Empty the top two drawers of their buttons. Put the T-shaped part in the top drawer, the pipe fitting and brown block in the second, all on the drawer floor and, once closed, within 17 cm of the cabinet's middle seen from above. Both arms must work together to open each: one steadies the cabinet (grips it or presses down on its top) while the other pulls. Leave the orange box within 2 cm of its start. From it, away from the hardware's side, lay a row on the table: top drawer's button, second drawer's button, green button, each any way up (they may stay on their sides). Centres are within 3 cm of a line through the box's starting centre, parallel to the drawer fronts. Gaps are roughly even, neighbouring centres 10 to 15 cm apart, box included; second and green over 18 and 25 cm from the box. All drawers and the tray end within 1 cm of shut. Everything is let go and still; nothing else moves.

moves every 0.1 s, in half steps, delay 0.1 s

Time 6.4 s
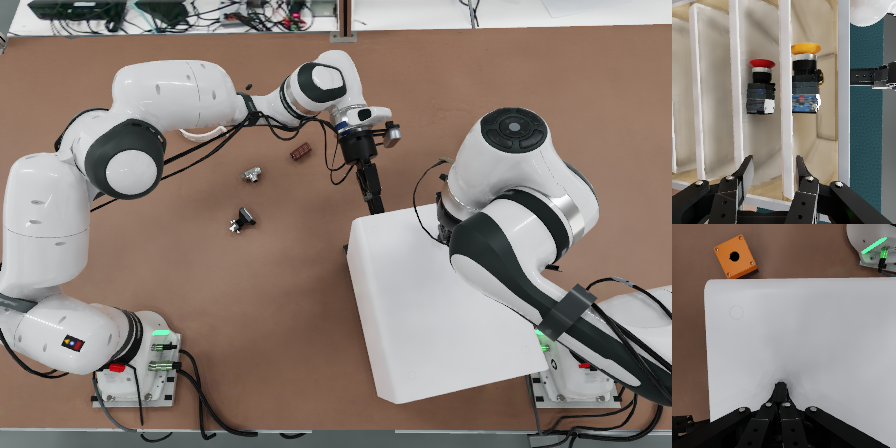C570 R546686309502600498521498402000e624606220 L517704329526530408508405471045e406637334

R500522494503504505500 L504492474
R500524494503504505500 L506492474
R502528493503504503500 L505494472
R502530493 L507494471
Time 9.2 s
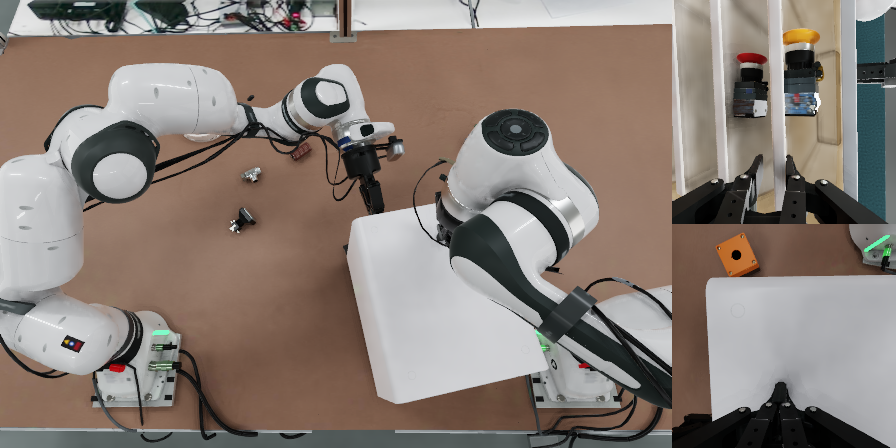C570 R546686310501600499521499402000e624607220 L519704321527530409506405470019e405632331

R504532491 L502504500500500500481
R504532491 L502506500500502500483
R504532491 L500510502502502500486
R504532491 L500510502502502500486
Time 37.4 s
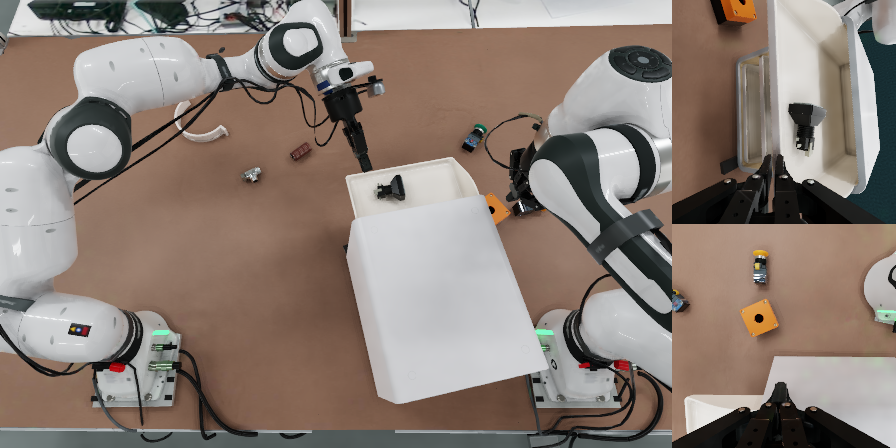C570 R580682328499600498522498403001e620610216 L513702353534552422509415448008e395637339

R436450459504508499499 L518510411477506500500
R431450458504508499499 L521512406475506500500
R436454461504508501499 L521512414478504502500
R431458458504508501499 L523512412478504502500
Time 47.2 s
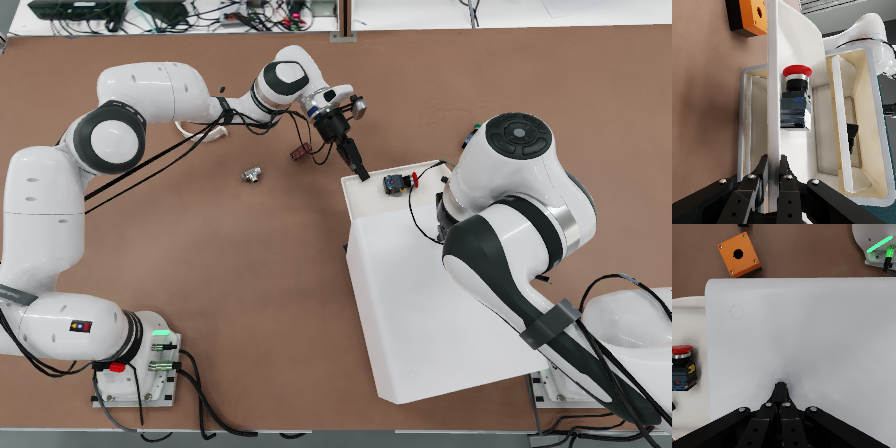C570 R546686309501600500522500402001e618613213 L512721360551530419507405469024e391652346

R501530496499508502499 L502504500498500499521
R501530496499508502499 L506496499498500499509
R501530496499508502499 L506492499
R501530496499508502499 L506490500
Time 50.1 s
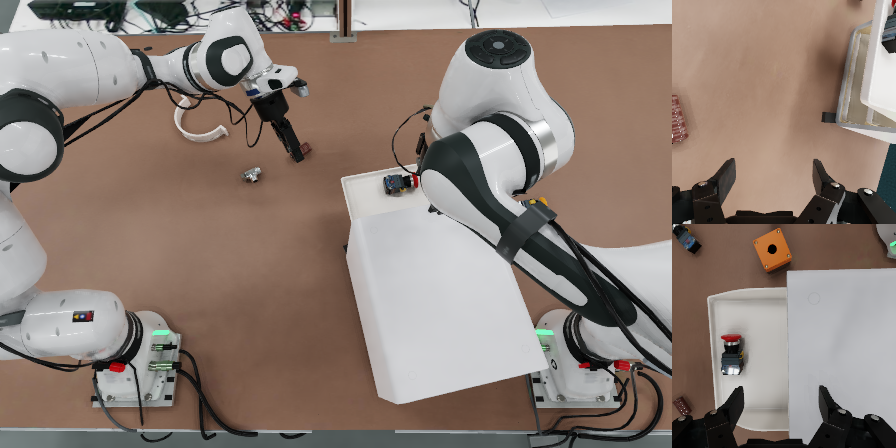C570 R538678332499600498521499402076e608602235 L466725379530583454540445427076e377615327

R476514585503498497500 L396504504539494531500
R482512573 L408502503534494526500
R478520574 L402500503537492530500
R477526578 L394500506539492531500
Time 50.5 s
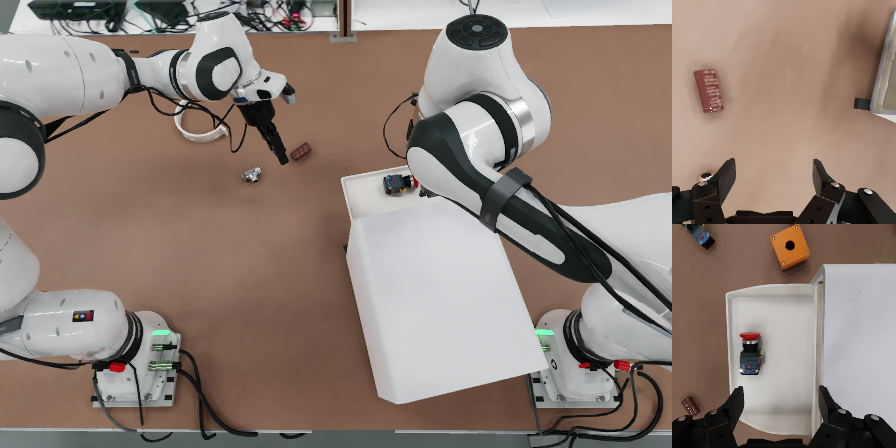C570 R535681340499600498522499403076e606599244 L456727380523591466544459420076e377608319

R480520567 L410498504534492526500
R479536563 L406500503536490528500
R479546561 L403504506541490531500
R481538548506504499500 L420502504534490526500
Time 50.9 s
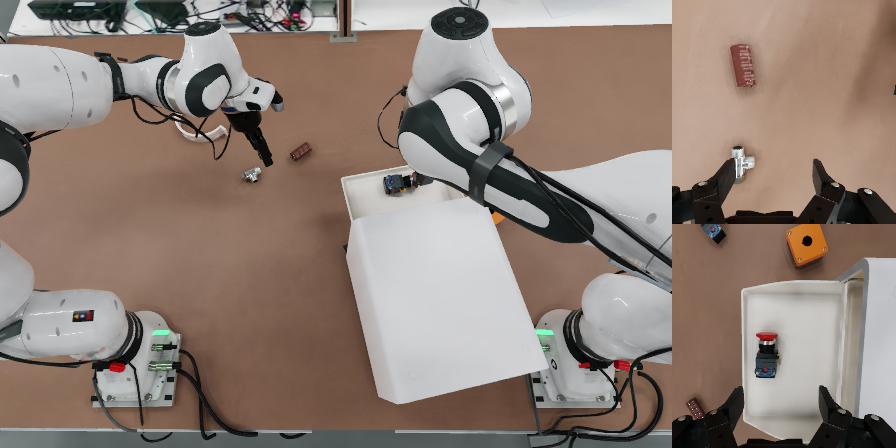C570 R533687349499600498524498403076e606596256 L443730383511598483550480416076e377602311

R484536535 L432512501528492522500
R489530528504504499500 L444518500525492518500
R491530523506506499500 L451524502522492515500
R493526520505506497500 L461520502518494512500
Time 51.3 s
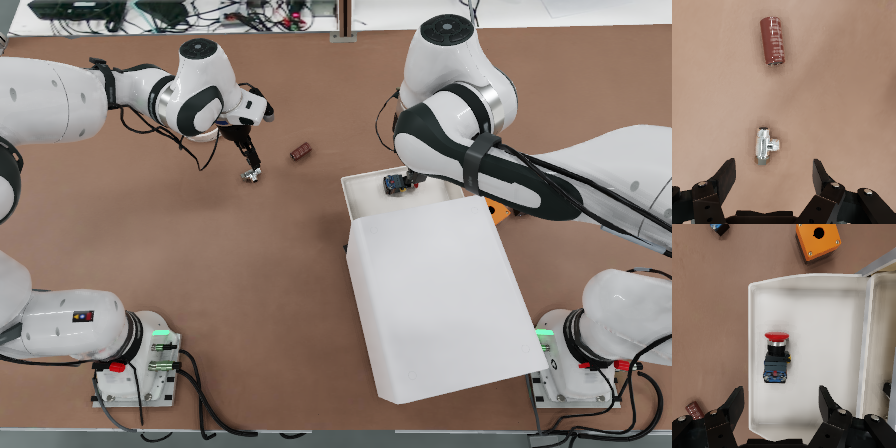C570 R531693352499600497525498403076e606595263 L436734383504600493552491415076e377600307

R496524517505506497500 L471516501515494509500
R498520517506506499500 L482510501510494508500
R500516515506506499500 L488510501510494506500
R502516514508506498500 L492510502507496504500
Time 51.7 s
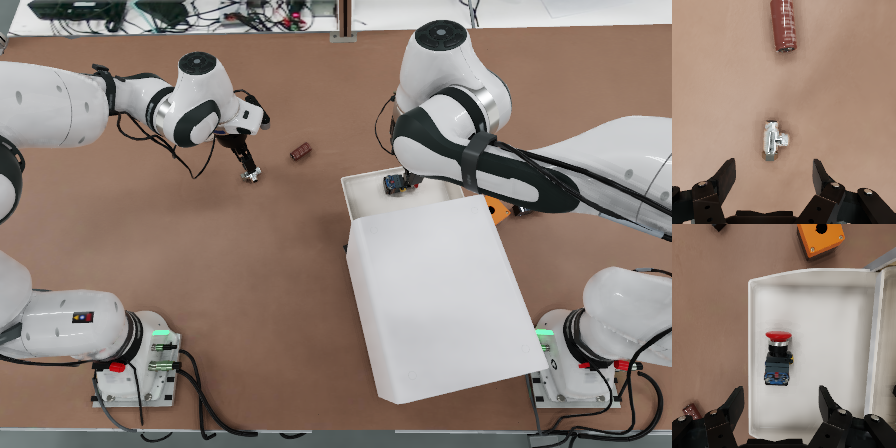C570 R530696353499600497525497403076e607595267 L432738383502600497553496415076e377600307

R502516514507506496500 L495512503507496504500
R502516514507506496500 L497516503507496502500
R502516514507506496500 L499518504505494503500
R500512515508506498500 L499514504505494503500
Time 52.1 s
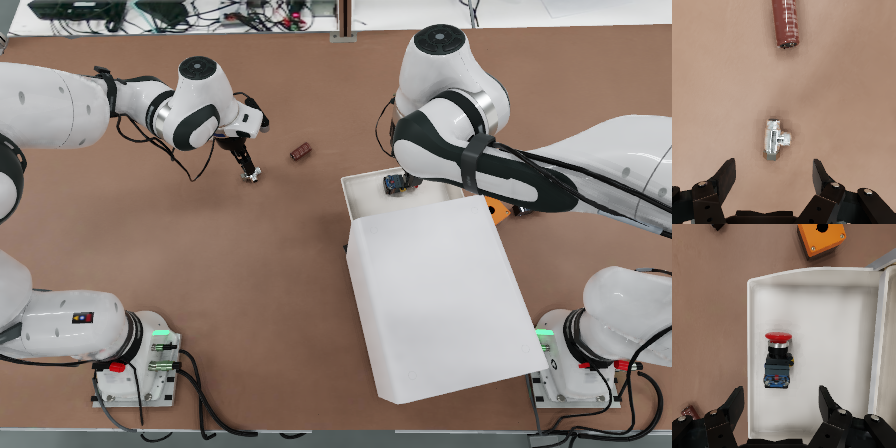C570 R530698353499600497524497403076e608595268 L431740383501600498553497415076e377601307

R502508514506506499500 L499508504505496503500
R502506514506506499500 L501502506505496503500
R502504514508506498500 L501500506507496502500
R502504514508506498500 L501498506507496502500
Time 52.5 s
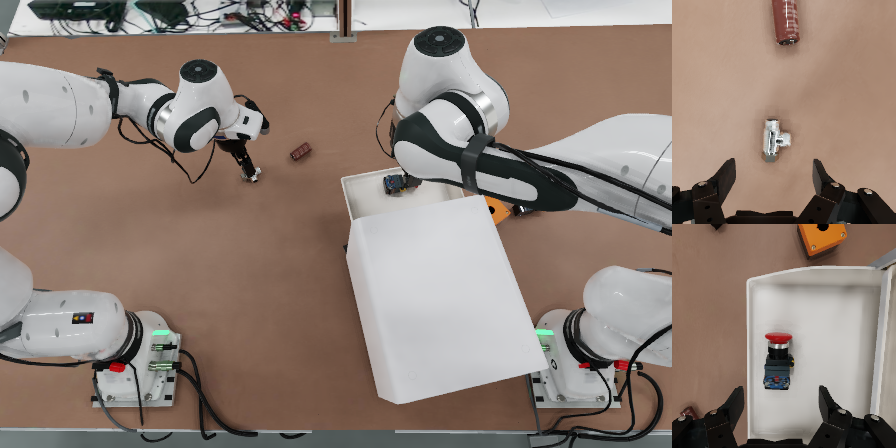C570 R530699353499600497524497403076e608595269 L431741383501600497553497415076e377601309

R501504512508506498500e509498510 L501498506507496502500
R501504512508504498500 L499498504505496503500
R501502512508504498500 L499498504505496505500
R501502510506506499500 L499498504505496505500
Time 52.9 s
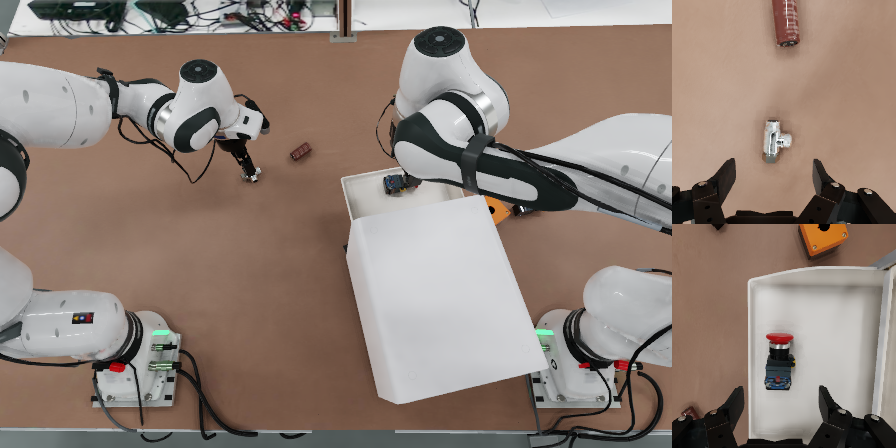C570 R530699353499600497524498403076e608595269 L431741383502600498553497415076e377601309

R501502510506506499500 L499498504505494503500
R501502510506506499500 L499498504505494503500
R501502510505506497500 L499498504505494503500
R501502510507504496500 L501498504505496503500
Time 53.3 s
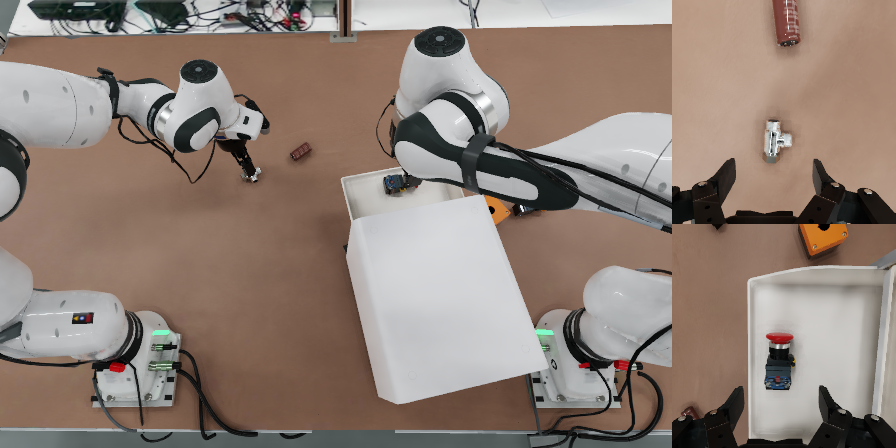C570 R531699353499600497524497403076e608595269 L431741383501600498553497415076e377601309

R501502510506504499500e506498507 L500498502505496503500
R498500509506504499500 L500498502505496503500
R498500509506504499500 L501498504505496503500
R498500509506504499500 L501498504505496503500
R498500509506504499500 L501498504505496503500
R498500509506504499500 L501498504505496503500
R498500509506504499500 L501498504505496503500
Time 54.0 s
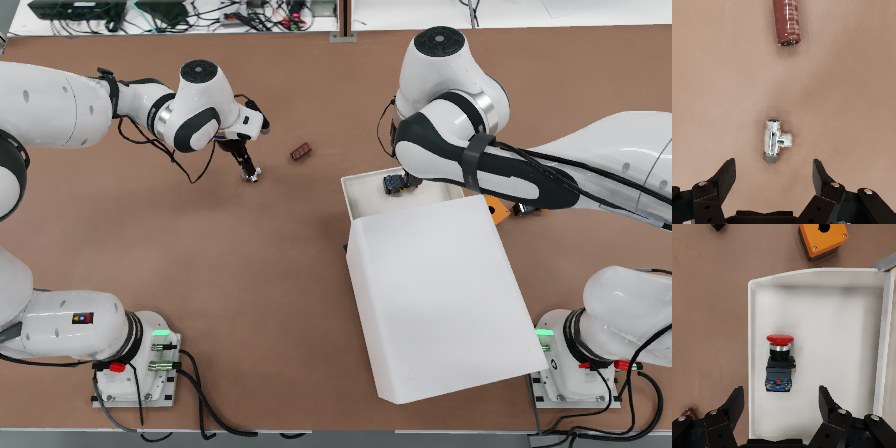C570 R531699354499600497524498403076e608595270 L431741383501600498553498415076e377601309

R498500507506504499500 L500498502505496503500
R497502503
hold
L496498501
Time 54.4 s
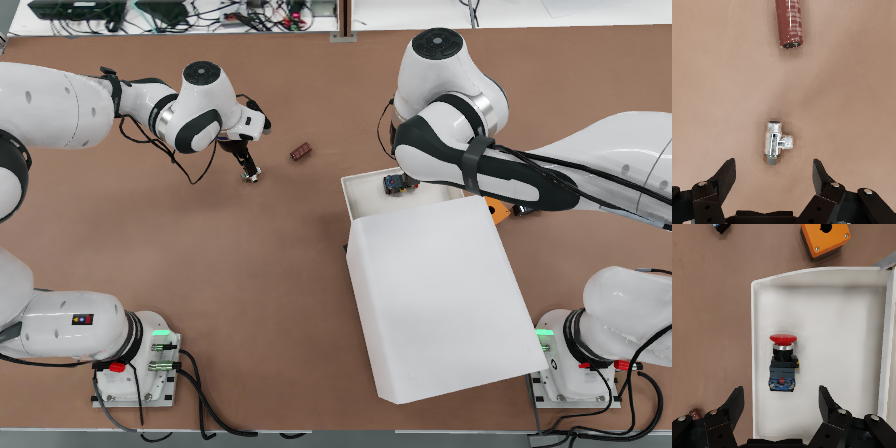C570 R530699354500600499523499403076e608595270 L432742384500600499554499416076e377601309

L496498501
L496498499
L498498499
hold
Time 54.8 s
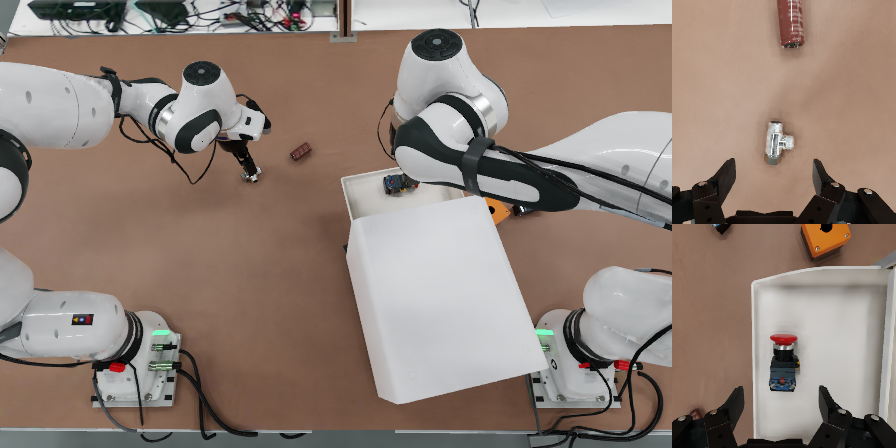C570 R530699354500600500523500403076e609594270 L431742384500600500554500416076e377601309

L498498499
L498498499
L498498499
L498498499
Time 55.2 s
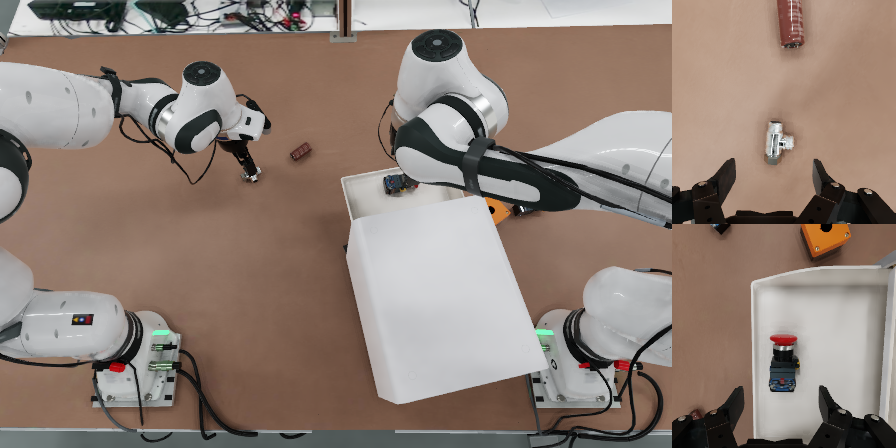C570 R530699354500600500522500403076e609594270 L431742384500600500555500416076e377601309

L498496499
R496518499500510500500 L502512500500510500500
R491538498500520500500 L506526500500522500500
R489556497500518500500 L509548502500522500500
R488562495497512503500 L511562501498520499500
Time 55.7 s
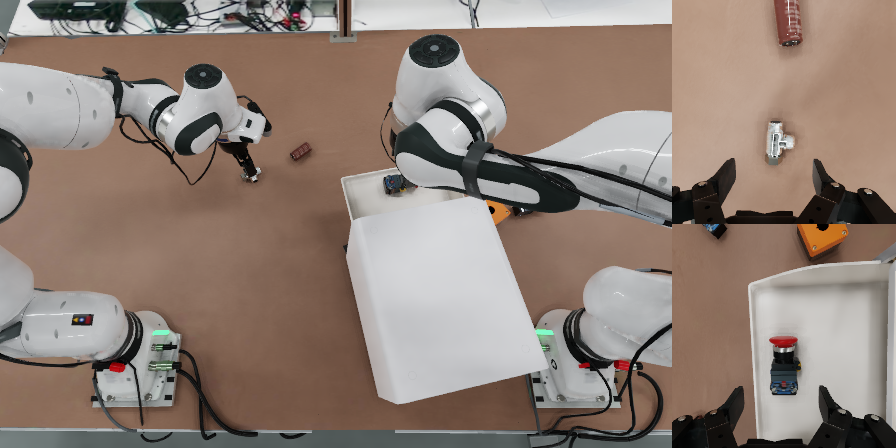C570 R530703354502600502516502401076e609594272 L431743384499600501550502413076e378602310

R489554497495506505500 L511566503497516497500
R495544503497504503500 L509562504495512497500
R497532503 L508544506497508497500
R497530503 L509532510498506499500
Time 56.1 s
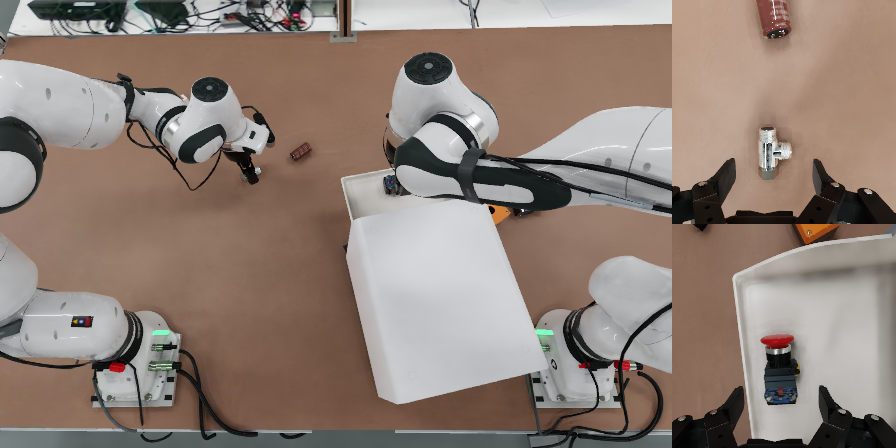C570 R529709354499600500513500401076e609595276 L432751382499600501546501411076e378605315

R500530506 L507524513
R500532508 L508522515
R502534508 L509522512
R502534510 L509524512
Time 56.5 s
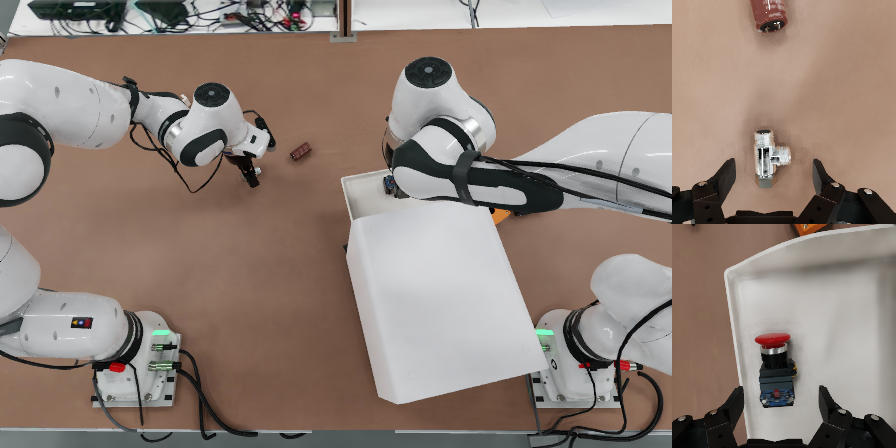C570 R529712353499600499512499401076e608595276 L432755382499600500544501410076e379607317

R501534510 L509526512
R501530510 L509524512
R501524510 L509518512
R501520510 L509512512
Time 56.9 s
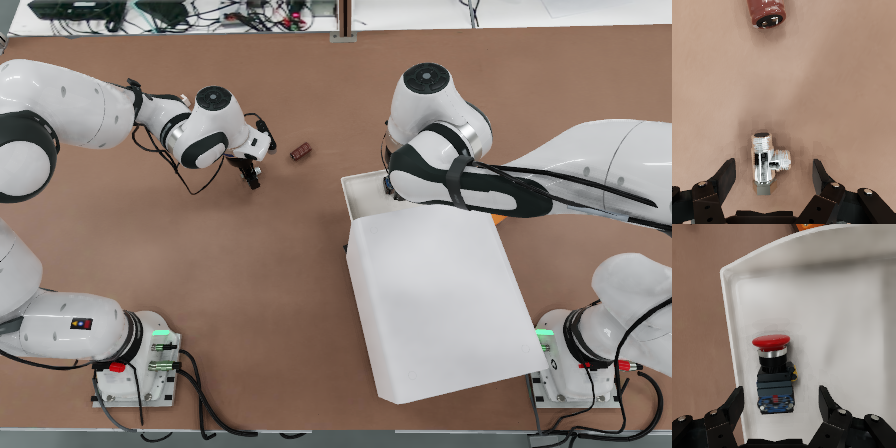C570 R529714353499600500512500401076e605596274 L432758382499600500543501410076e379608319

R501518510 L507508513
R498516509 L507506513
R498516509 L505506511
R498516509 L504504507
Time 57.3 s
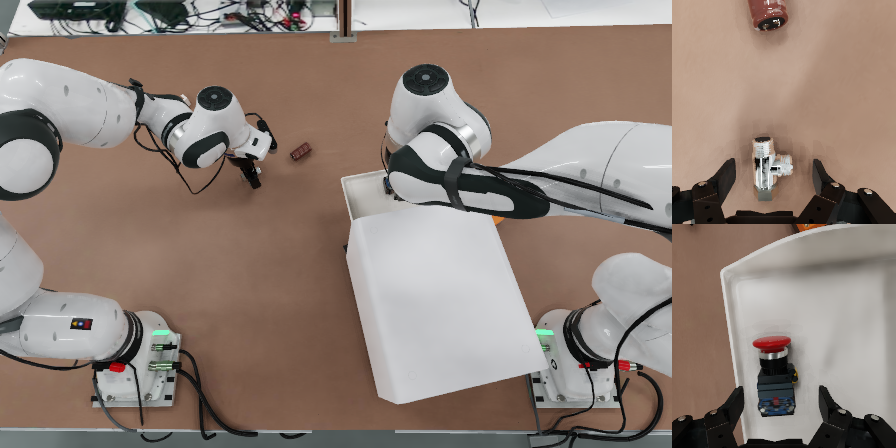C570 R529714353500600500512500401076e605596274 L432758383500600500543500410076e379609320

R498516509 L503504503
R498516509
R500514508
R500510508 L497496497
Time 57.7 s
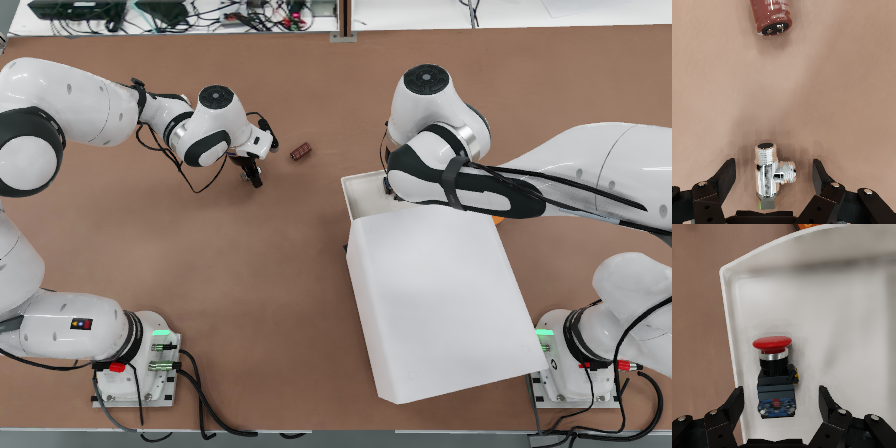C570 R529716353499600499512499401076e603597273 L433759384500600500544500410076e379610321

R497504505 L497496497
R494500501 L497496497
R492496502 L497496497
R492494502 L497496497
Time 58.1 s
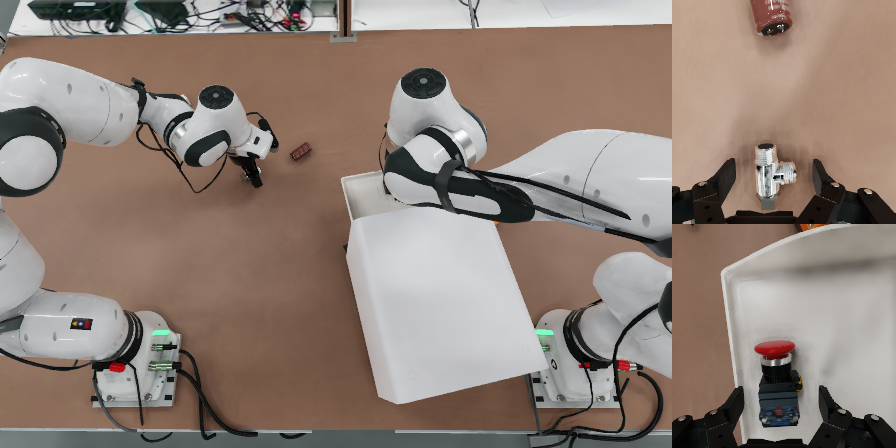C570 R530717354501600500513500401076e601597272 L433759384500600500544500410076e379610321

R492494502 L497496497
R492494502 L497496497
R492494500 L497496497
R492494500 L497496497
R492494500 L498496499
R492494500 L498496499
R492494500 L498496499
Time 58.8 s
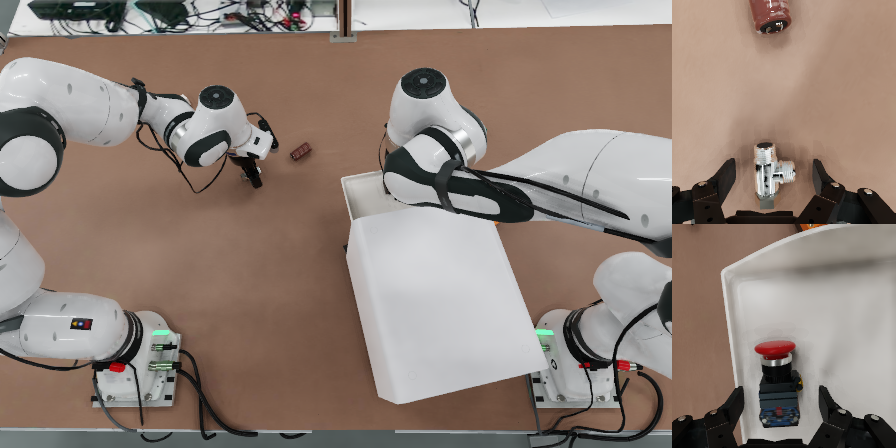C570 R530717354500600500513500401076e601597272 L433759384500600500544500410076e379610321

R494494501 L498496500
R498496500 L498496500
L498496500
L498496499
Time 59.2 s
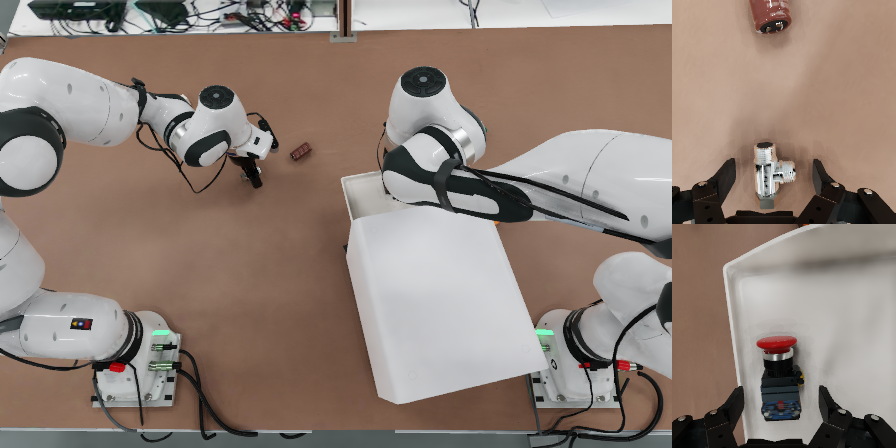C570 R528717354500600500513500401076e600597272 L433759384500600500544500410076e379610321

L498496499
R501500498500500498480 L498496499500500500478
R501500498500500498480 L498496499500500500478
R501500498498500499472 L498496499500500500468
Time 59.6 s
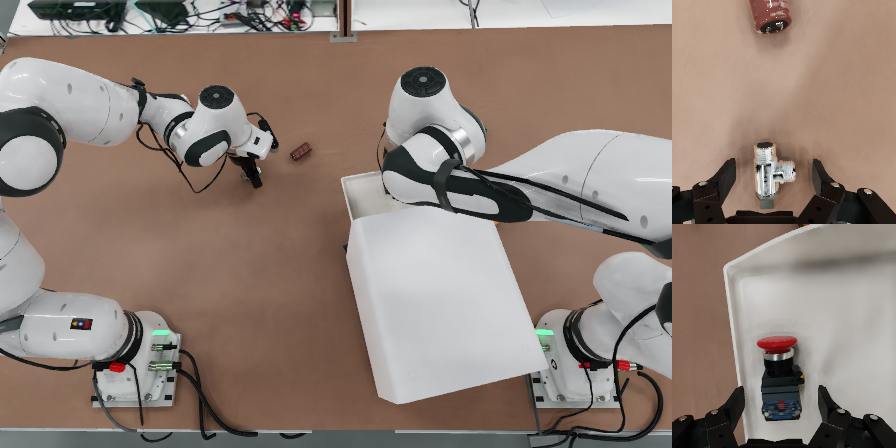C570 R528717354500600501513501401059e600598272 L433759384500600500544500410061e379610321

R501500498498500500487 L498496499500500500483
R503500497498500500460 L500496498500500500460
R503500497498500499460 L500496500500500500460
R503500497498500499460 L500496500500500500460
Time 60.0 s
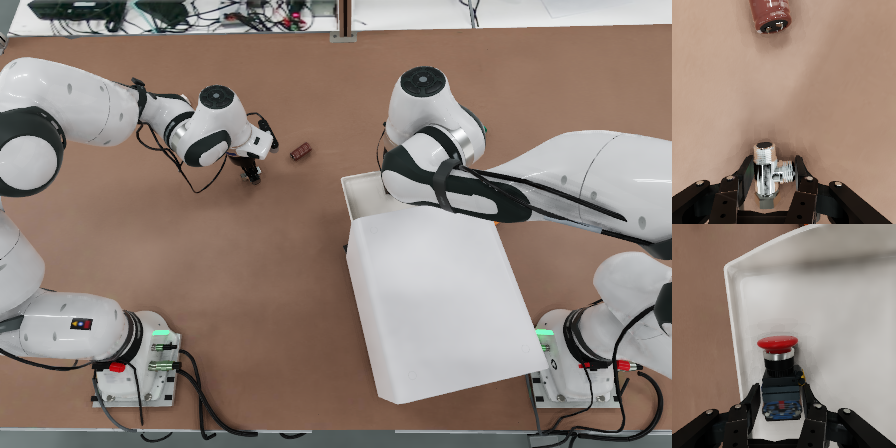C570 R528717354500600501513501401042e600598272 L433759384500600500544500410042e379610321

R503500497500500498461 L500496500500500500460
R503500497500500498461 L500496500500500500460
R503500497500500498461 L500496500500500500460
R503500497
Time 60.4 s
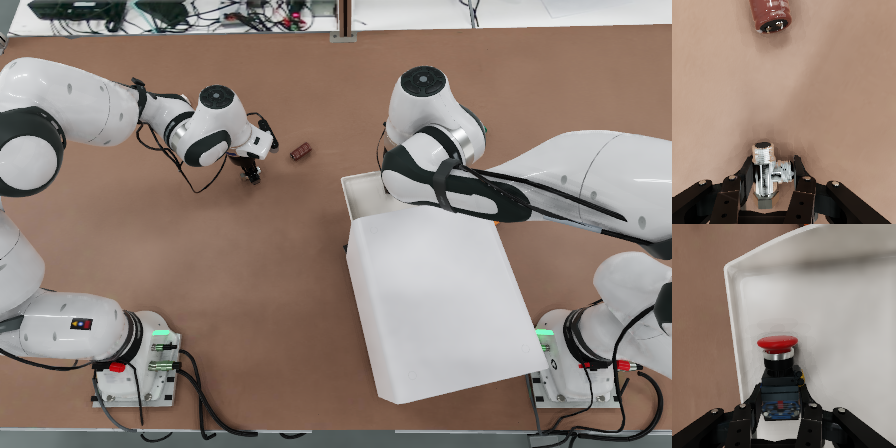C570 R528717354500600500513500401039e600598272 L433759384500600500544500410041e379610321

R503500497
R503500497
R503500497
R503470497 L500472498
R503442497 L500450498
R511420501 L505414497
R516416500 L503426497
R529404493491504506490e549482475 L503410497
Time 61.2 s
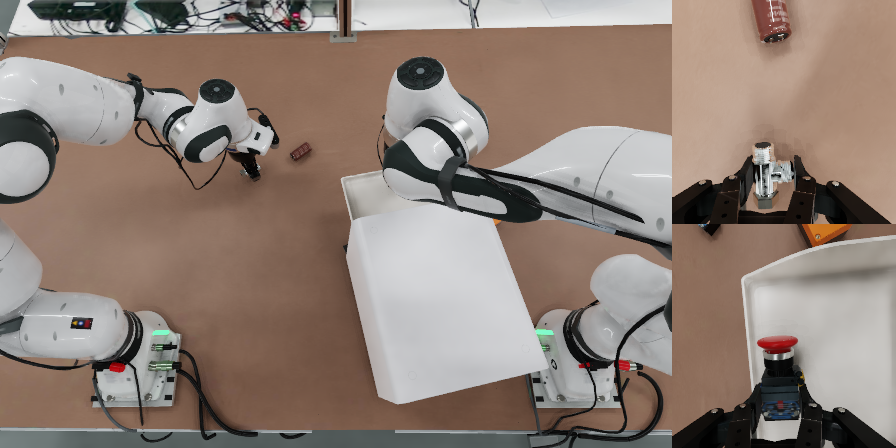C570 R529706356502600504514504401039e603596270 L434751384499600500545501411041e379606317

R557432498489502505490e523492453 L515420494
R574450506493500504490 L527426491
R590466514 L539430492499504496490
R578484507 L534450495497504497490
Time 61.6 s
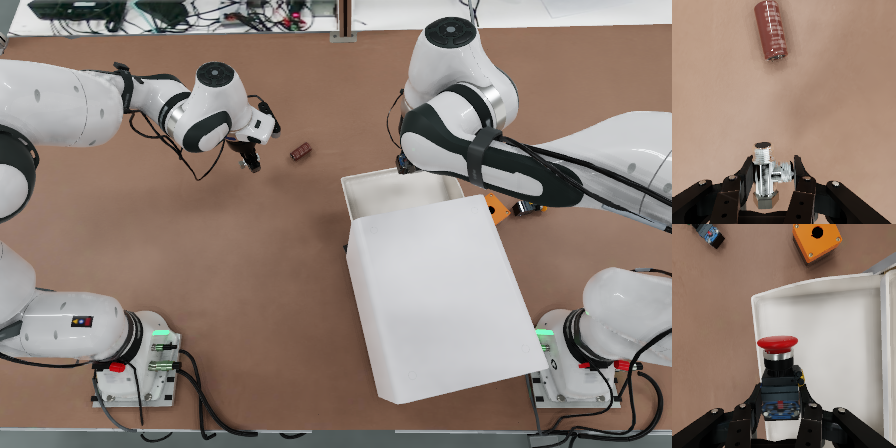C570 R537694358498600499514500401039e608595266 L438739384498600501545502411041e379602309

R588500496 L541454498497504495490
R596512488 L549458498497504495490
R612516486 L561454497497504495490
R597518485 L553462497497504495490
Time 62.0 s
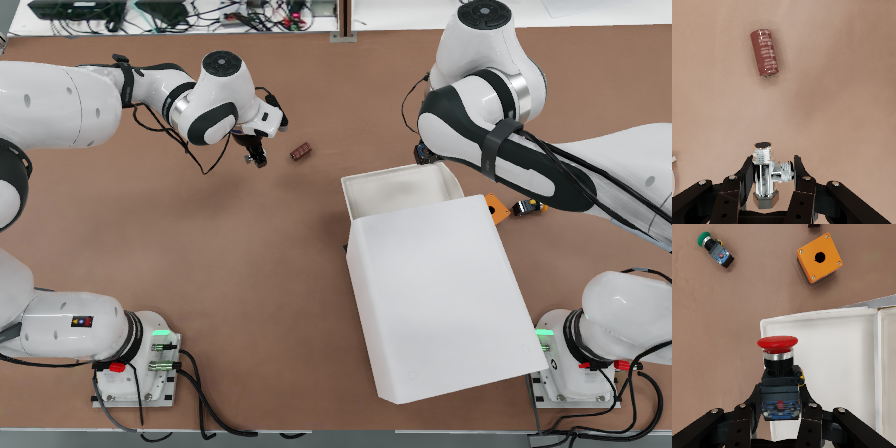C570 R545691360499600501514501401039e607595258 L443733383498600501544502410041e380600306

R600522480 L557460496
R603526474 L561458495
R612530469 L566454493
R596530471 L556462494
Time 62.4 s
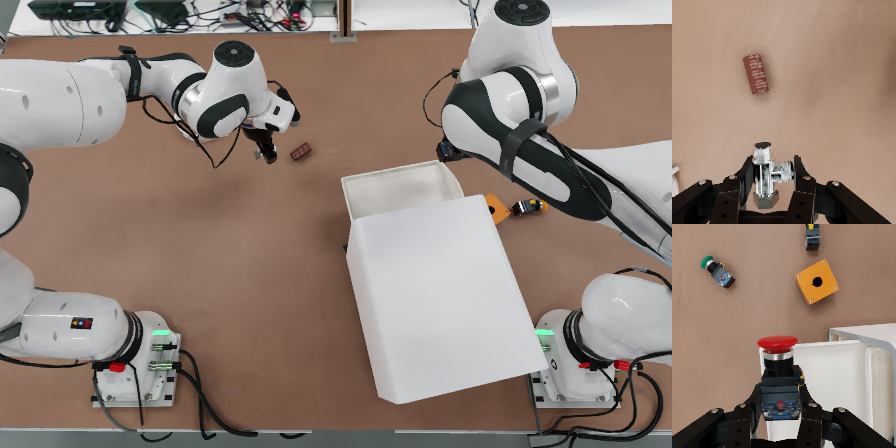C570 R557689360499600502514502401039e607597251 L450727383498600501542502409041e381600305

R598540473 L560464493
R600548472 L563464490497500497490
R610556472 L571462488
R592554474 L562470490
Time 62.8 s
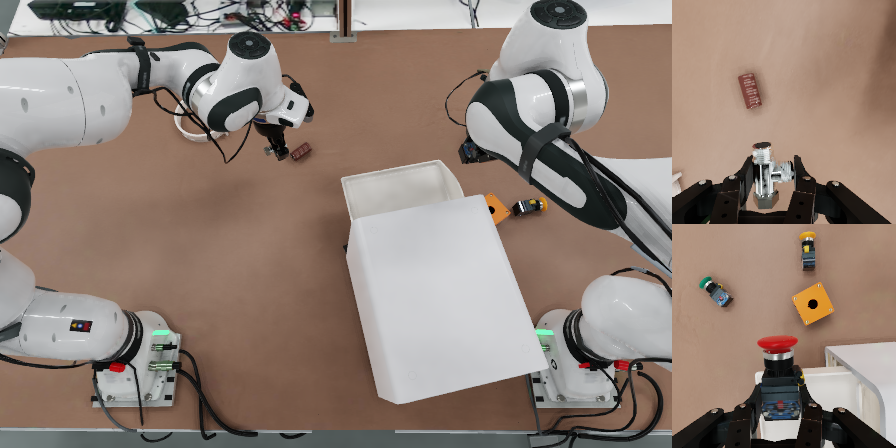C570 R569690359500600502514502401039e607598245 L458720381498600502541502409041e383600305

R591560477496500501490 L566472491497500495490
R592566479 L568474491495502495490
R600572480 L576474491495502495490
R586566480 L566482493495502495490
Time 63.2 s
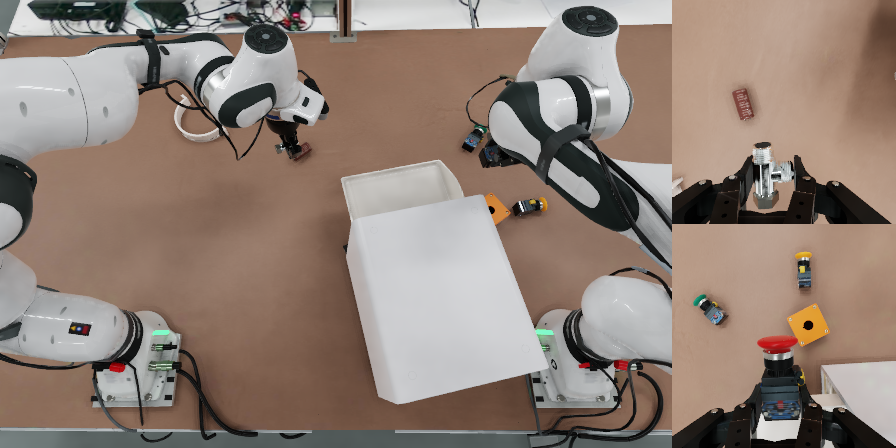C570 R583694358500600502515502401039e607599242 L468713378498600502540503408041e385600304

R586570482 L573486494495502495490
R589574483496500499490e516492506 L575488493495502495490
R597580483e518490512 L582486491495504495490
R586572482 L569492497495504497490
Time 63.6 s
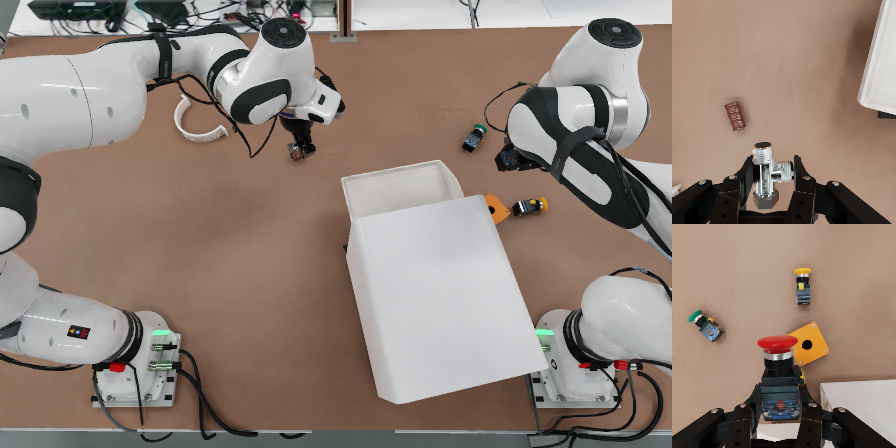C570 R591698358499600502515502401039e608599241 L475709376498600502538502408041e387601304

R591576483 L571492496495504497490
R595580484495498497490 L574492498
R604586486495498495490 L581488496
R591580483493498496490 L570494501498502499490
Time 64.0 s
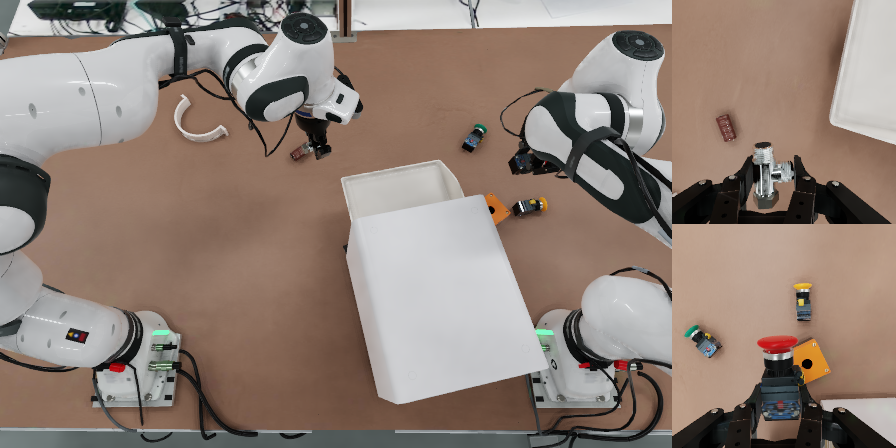C570 R601703358498600503515504401039e609599242 L484704372499600501536501407041e390602306

R593584482490498494490 L571494496498504499490
R593588484490498494490 L575496493
R602596486490498494490 L579494488497504497490
R587588484489498497490 L568498493
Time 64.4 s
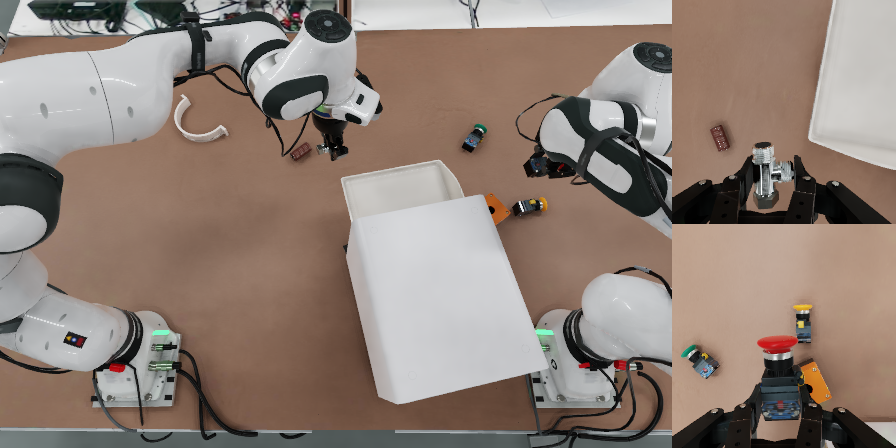C570 R612708359499600505515505401039e609598244 L493700369499600501535502406041e394605307

R586590482487496497490 L569500487496504499490
R588592482487496497490 L568502483496506499490
R596598480489496497490 L577502476498508499490
R581590477489496497490 L566506483498506499490
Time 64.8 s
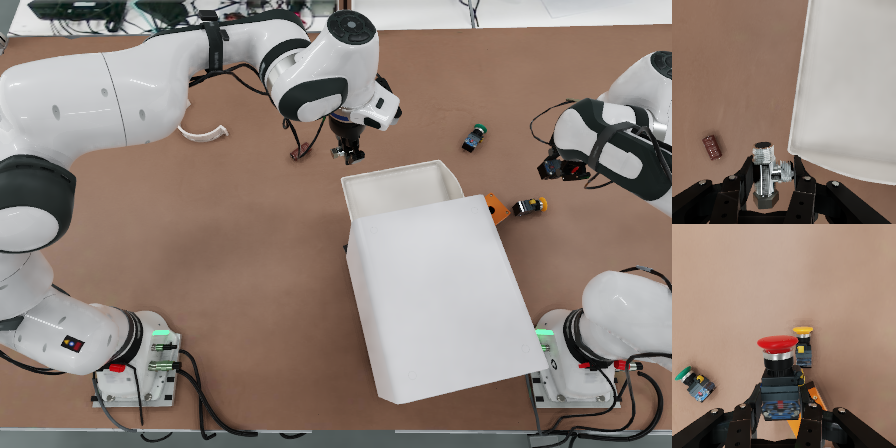C570 R623714360499600505516505401039e611596250 L501697364499600501532501405041e397607308

R580592475487496497490 L559514472498508499490
R580594475487494497490 L553522464496510499490
R589598475489494497490 L552526454498514499490
R573592471487494499490 L543526466498510499490
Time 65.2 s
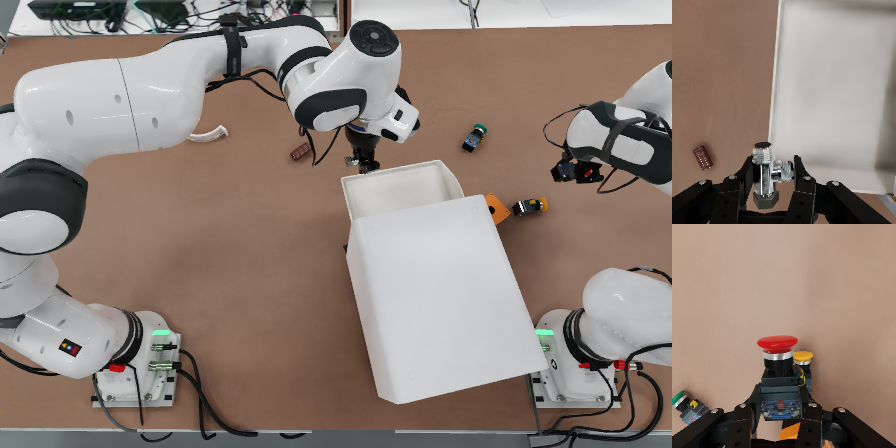C570 R635721362500600505516505401039e614594257 L509697357499600501527501404041e401608308

R569600470487494499490 L540540469498510499490
R564606469487494499490 L534554471498508499490
R569616470487494499490 L533568469497508497490
R554606468488494501490 L531564476497506497490
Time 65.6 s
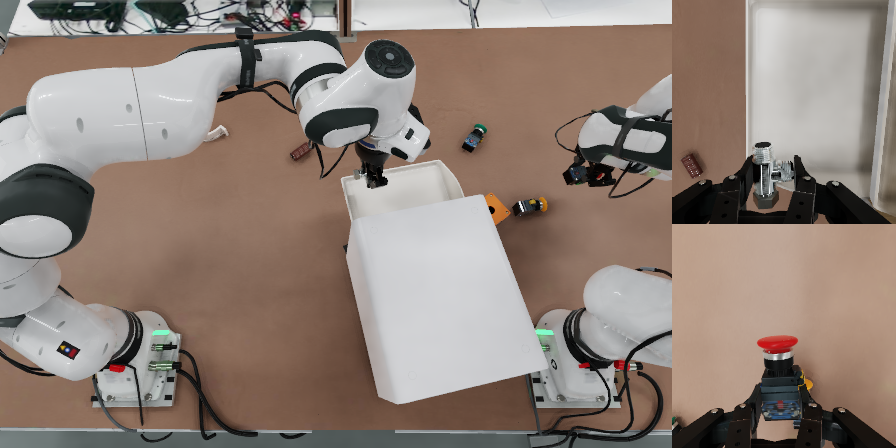C570 R645727363501600505517505402039e619592266 L513699350498600501522501402041e403609308

R532614465488494503490 L524572488499504496490
R514614465488494503490 L519572501
R502612467488494501490 L515570509
R497608464488496501490 L513566511
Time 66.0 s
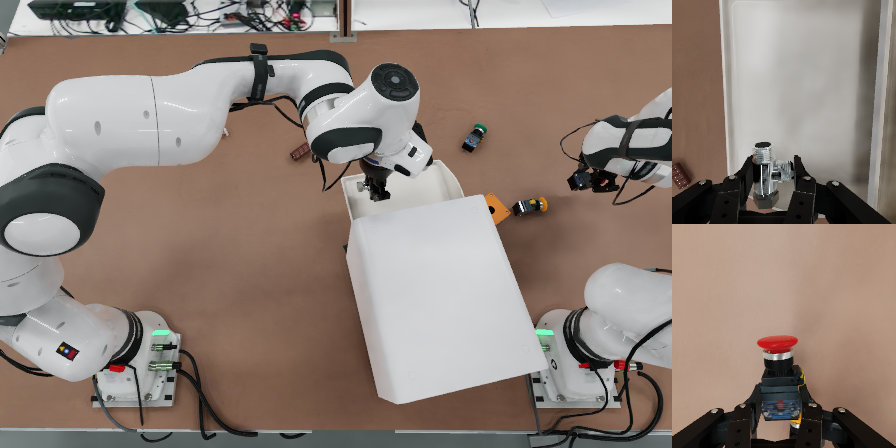C570 R652738363501600505519505402039e626592277 L514707346498600500519501402041e405611309

R493598465488498503490 L513558511
R489588464490500502490 L511552512
R485578467490500502490 L511546512
R485572467490500502490 L511542512
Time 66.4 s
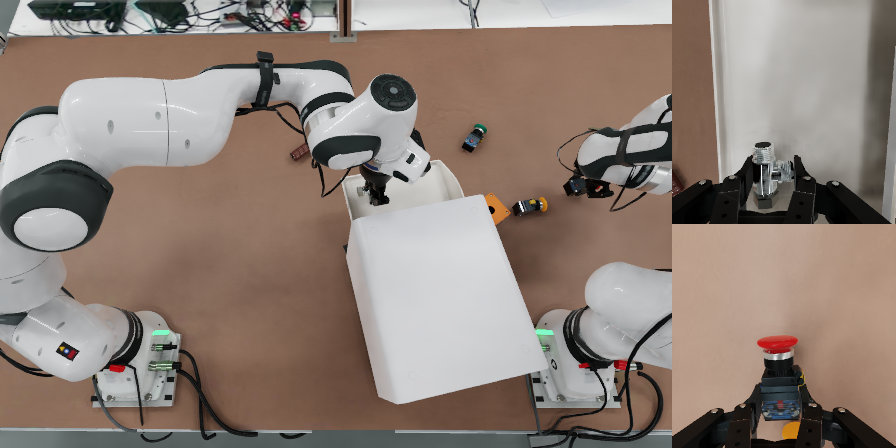C570 R653745363501600504519504402039e632593284 L514712346498600500519500402041e406612310

R483568465490500502490 L513540511
R485568465490500502490 L513540511
R483568465490500502490 L513542509
R483566465491500504490 L513542509
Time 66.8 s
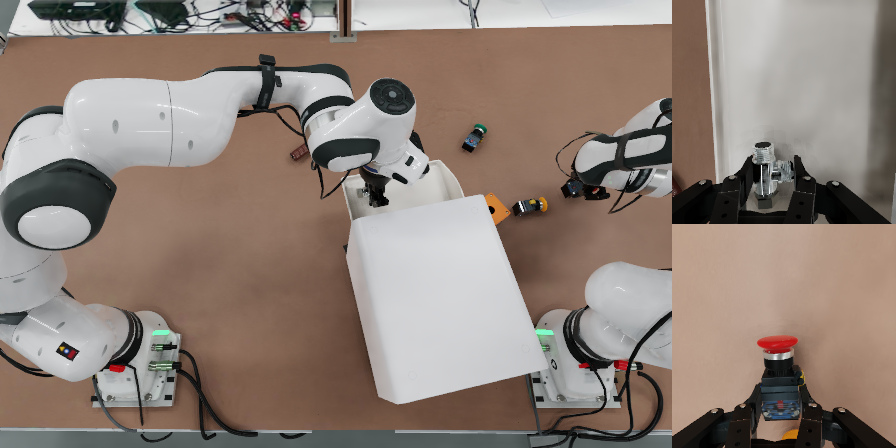C570 R654748363502600504519503402039e634594287 L514714346498600500519500402041e406613311

R481560466491500504490 L513536509
R481554466491500504490 L513532509
R481550466491500504490 L513526509
R480548464493500504490 L513526509
